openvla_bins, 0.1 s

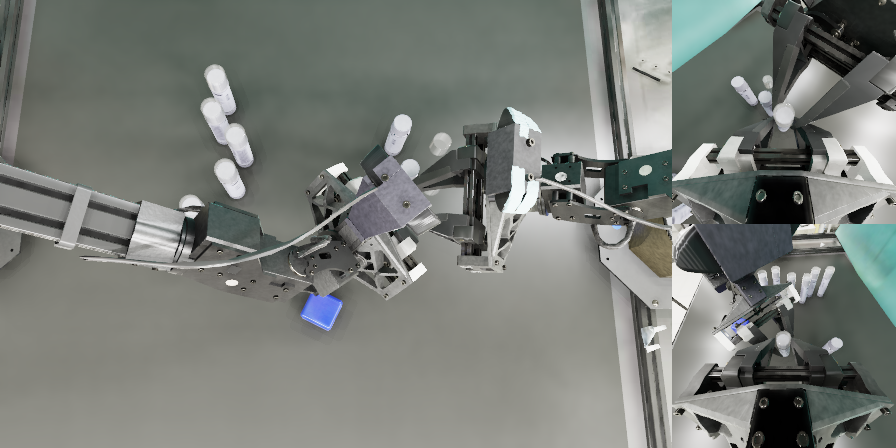R 87 -24 580, -86 3 51, 9 -97 21, 24. L 74 -16 621, 57 -31 76, 60 79 -13, 22. Camera 677, 4 -21 -98

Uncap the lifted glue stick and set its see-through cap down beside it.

128 128 126 128 127 128 65 128 128 128 128 128 128 52
